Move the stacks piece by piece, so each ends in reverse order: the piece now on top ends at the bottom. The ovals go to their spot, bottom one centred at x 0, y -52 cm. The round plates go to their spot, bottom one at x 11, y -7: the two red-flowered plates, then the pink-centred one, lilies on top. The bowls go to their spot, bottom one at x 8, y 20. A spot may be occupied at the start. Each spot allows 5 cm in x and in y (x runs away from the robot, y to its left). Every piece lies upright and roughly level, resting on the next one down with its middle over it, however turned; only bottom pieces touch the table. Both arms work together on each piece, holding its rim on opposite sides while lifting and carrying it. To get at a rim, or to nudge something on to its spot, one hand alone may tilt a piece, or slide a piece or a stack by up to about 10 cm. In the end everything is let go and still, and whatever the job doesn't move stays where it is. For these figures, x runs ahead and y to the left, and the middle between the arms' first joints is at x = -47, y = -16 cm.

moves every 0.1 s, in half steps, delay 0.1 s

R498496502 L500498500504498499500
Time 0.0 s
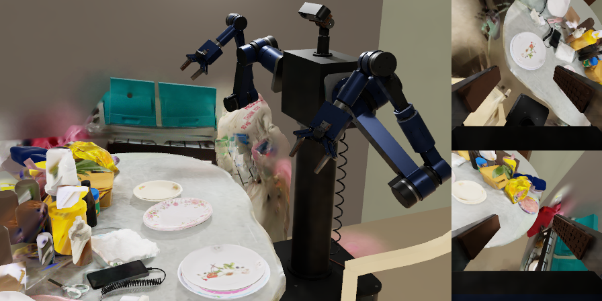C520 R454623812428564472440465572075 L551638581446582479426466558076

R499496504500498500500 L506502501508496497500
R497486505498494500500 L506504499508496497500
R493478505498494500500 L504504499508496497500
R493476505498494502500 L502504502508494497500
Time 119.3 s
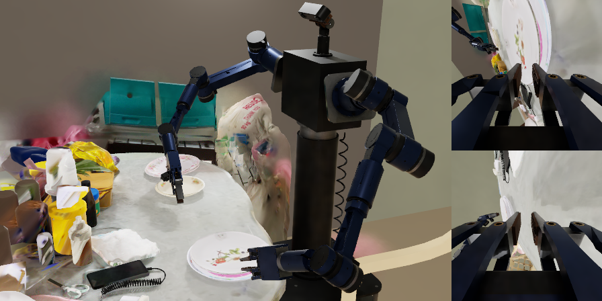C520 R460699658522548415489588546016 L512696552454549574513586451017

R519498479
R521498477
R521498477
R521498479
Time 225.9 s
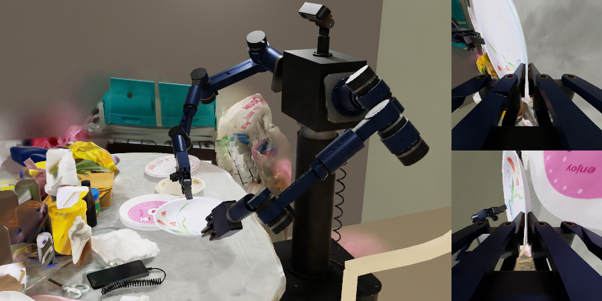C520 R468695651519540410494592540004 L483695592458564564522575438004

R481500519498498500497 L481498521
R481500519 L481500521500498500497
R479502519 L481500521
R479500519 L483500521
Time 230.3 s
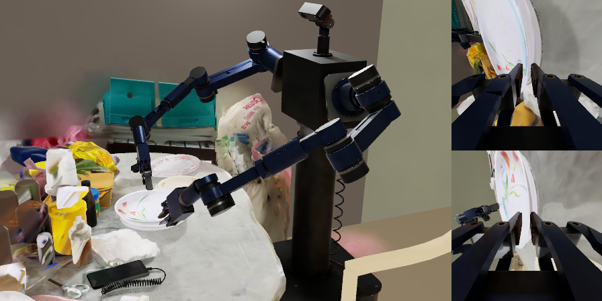C520 R430701683524551417487586549012 L448701625454566560527575439013

R496492513 L507490493
R494490515 L509488491
R492488517 L508484487
R493484521 L510482484
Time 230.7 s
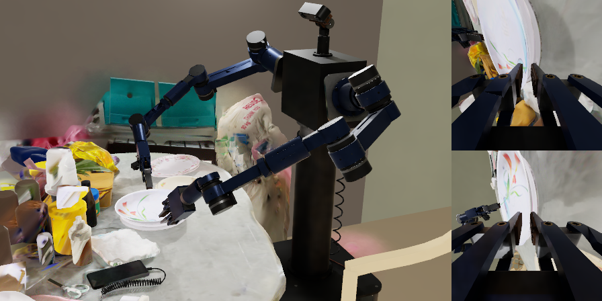C520 R429699686524551417487586549012 L449698623454566560527574439013

R493484519 L510482484
R494492511 L507490491
R496498503
hold
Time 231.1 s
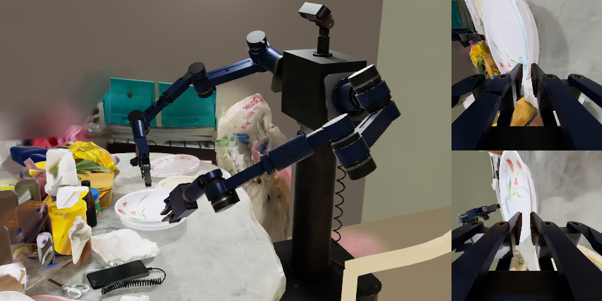C520 R428697689524551417487586549012 L450696621454566560527574439013

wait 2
R502500502
L500500502
R503500510 L504496512502500500500
R507500517 L505490521
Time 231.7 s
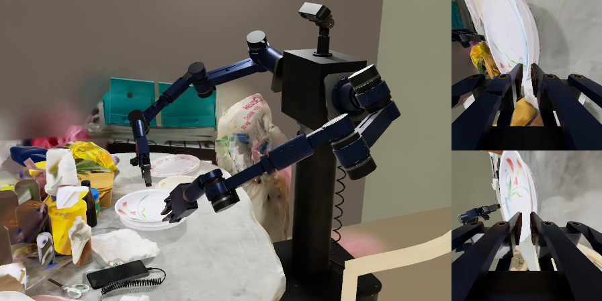C520 R429697689524551417487586549012 L451696622454566560527575439013

R507500521 L508490525
R507500521502500500500 L508492527502502502500
R507500521 L508496527
R507500521502498502500 L508496527504500499500
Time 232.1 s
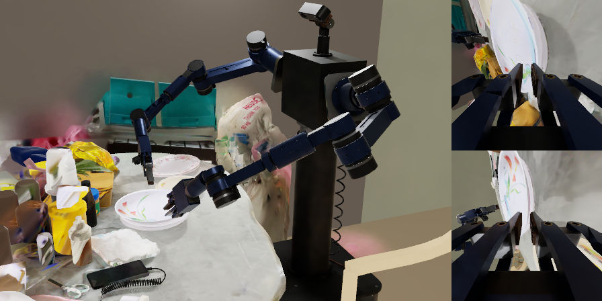C520 R430697693524551418487586550012 L452694627455565561526576440013

R507500521 L508496527
R507500521 L508498527502500500500
R507500521502500500500 L508500527504502499500
R507500521504498499505 L508500527
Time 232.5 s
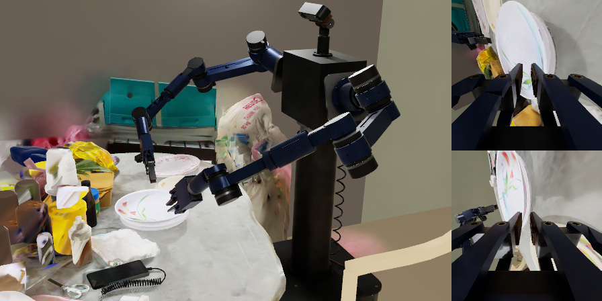C520 R432697697525553419486585551012 L454693633455563563526577442013

R507500521502498500505 L508500525
R507498521 L510500527502500500500
R509500521 L508500527504500499505
R507500521502500500500 L508500527504500497505
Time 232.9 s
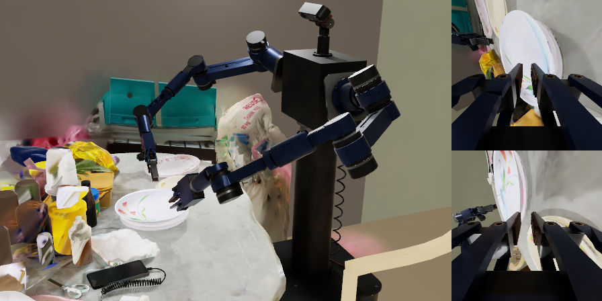C520 R434697702526553419486585552016 L456693639455562564526578443014

R507500521504498499500 L508500527504500497505
R509500521 L508500527
R509500521 L510500529502502500500
R507500521 L510500529
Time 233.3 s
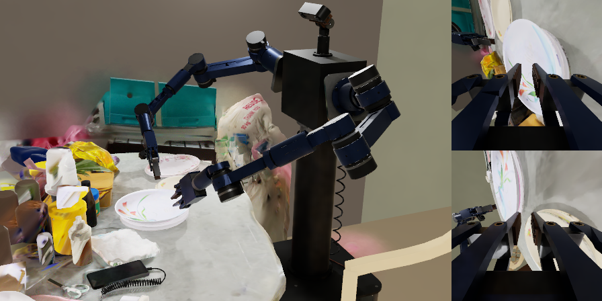C520 R435697705526555420486584553016 L457693644456561566527579445017

R507500521502500502500 L508500527502500500500
R509500521 L508500527
R507498521 L508500527504500499500
R507500521502498500505 L508500529
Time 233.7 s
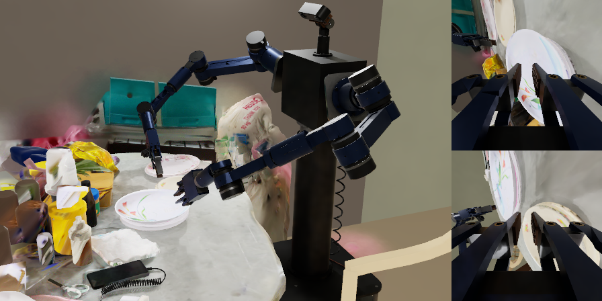C520 R437697710526555421485583553016 L459693649456560567527580446017

R509500521502498500505 L508500529502502500500
R509500521 L508500529504502499500
R507500521 L508500527
R507500521502500500500 L510500527
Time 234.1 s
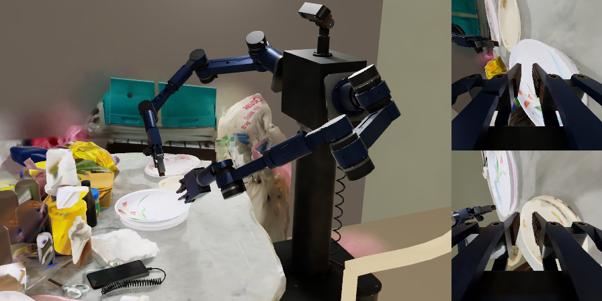C520 R438697714527556422485583554019 L460693655457559568527581447017

R509500521 L510500527502500500500
R509500521502498502500 L508500527
R509500521 L508500529504502499500
R507500521 L510500529
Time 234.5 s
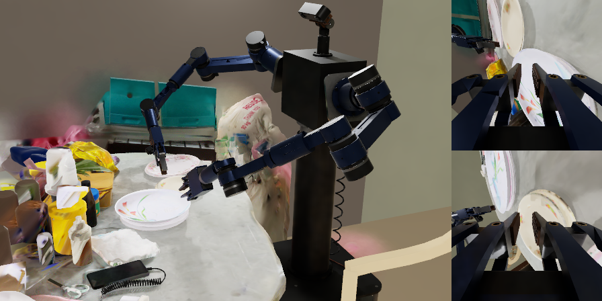C520 R440697718527557423484582555019 L462693661457558569527581449017

R507500521 L510500527
R509500521502500500500 L508500527504500499500
R509500521 L508500527
R509498521502498500500 L510500529
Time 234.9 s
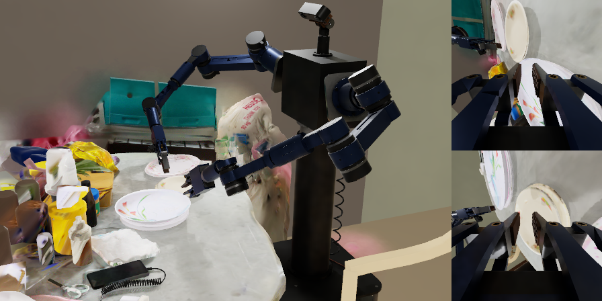C520 R442697722528558423484582556019 L464693667457556571527583450017

R509500521 L508500529502500500500
R507500519 L508500527504502499500
R507500519502500500500 L510502527
R509500521 L508504527502500500500
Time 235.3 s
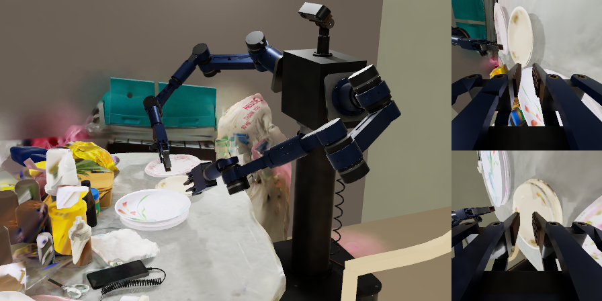C520 R443697726528559424483581556019 L466693672458555572527583452017

R509500521502498502500 L508504529504500499500
R509500521 L510506527
R509498521 L510510527
R509500521502500500500 L510512527502502500500
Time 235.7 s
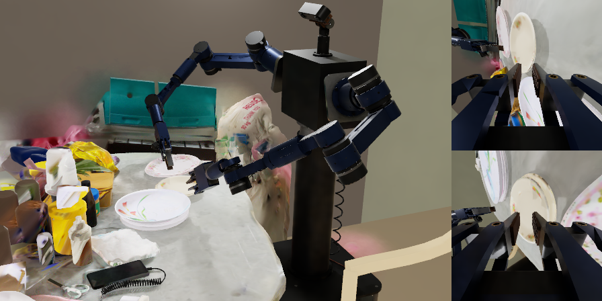C520 R445697730528560425482580557019 L467694678458554573527584453017

R507500519 L508514523
R507498517502498500500 L505514519504500497500
R507500517 L507512519
R506500513 L506512515
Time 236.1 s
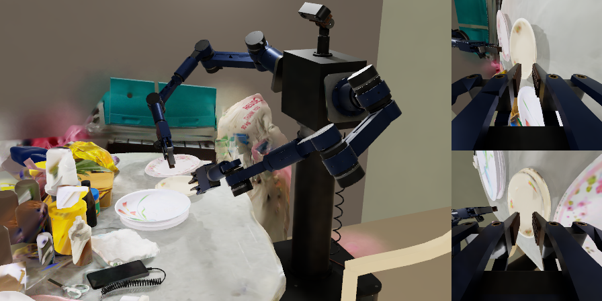C520 R446697734529561426482579558019 L469697683459553574527585455017

R506500511 L504512514
R506502511 L504510512
R508502511 L504510512
R505502509502500500500 L501510510502500500500
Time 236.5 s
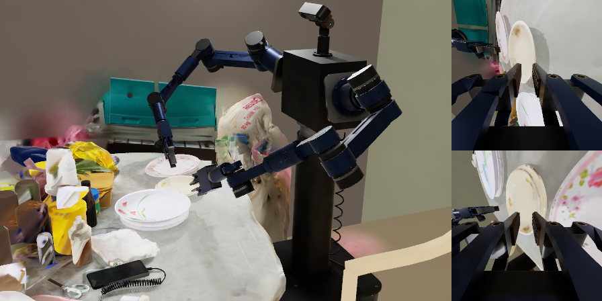C520 R447698737529561426482579558019 L470699685459553574528585455017

R505500507 L501508508
R505500505 L503508508
R505500505 L503506508
R502502502 L501506506
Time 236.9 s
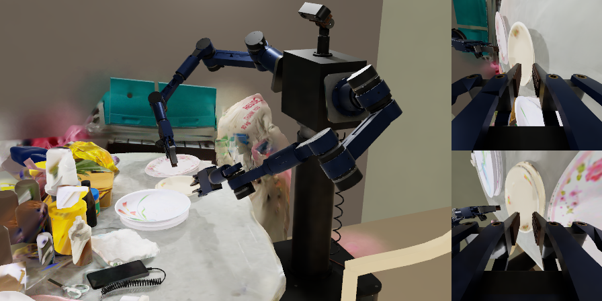C520 R448698738529561427482579559019 L470701687459552575528585455017

R502504500 L499506504
R504506499 L499506504
R502506500 L501506504
R504504497 L501506504
